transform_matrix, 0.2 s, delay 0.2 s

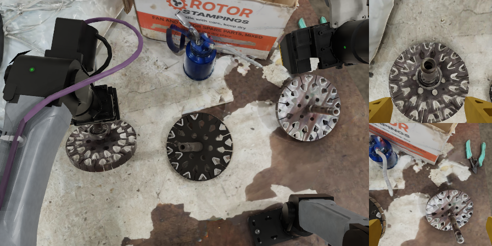R 274 -278 303, 48 -1 -88, -1 -100 1, 93. L 305 132 179, 19 5 -98, -10 -99 -7, 60. Camera 57 10 801, 28 -7 -96, -26 -97 0
right matrix: 0.875 -0.006 0.484 0.274 0.001 -1.000 -0.013 -0.278 0.484 0.012 -0.875 0.303; gripper: 0.093
left matrix: 0.977 -0.098 0.190 0.305 -0.108 -0.993 0.046 0.132 0.184 -0.066 -0.981 0.179; gripper: 0.060

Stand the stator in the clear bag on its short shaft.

left matrix: 0.979 -0.099 0.180 0.307 -0.111 -0.992 0.055 0.133 0.173 -0.074 -0.982 0.156
